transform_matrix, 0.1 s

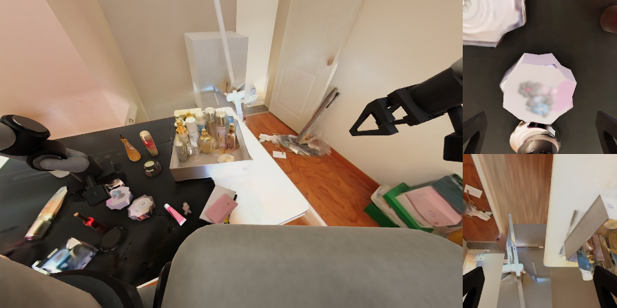R 350 -250 313, 42 19 -89, -41 91 0, 89. L 311 460 74, 1 1 -100, -67 74 0, 89. Base. Camera 62 60 508, 70 1 -71, 2 -100 1
right matrix: -0.808 -0.413 0.419 0.350 -0.368 0.911 0.188 -0.250 -0.459 -0.003 -0.888 0.313; gripper: 0.089
left matrix: -0.742 -0.671 0.013 0.311 -0.671 0.742 0.011 0.460 -0.017 0.000 -1.000 0.074; gripper: 0.089
base: 0.000 0.000 0.000

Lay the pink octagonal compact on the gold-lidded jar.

right matrix: -0.808 -0.414 0.419 0.350 -0.369 0.910 0.189 -0.250 -0.459 -0.002 -0.888 0.313
left matrix: -0.741 -0.672 0.003 0.309 -0.672 0.741 0.003 0.461 -0.004 0.001 -1.000 0.069; gripper: 0.090
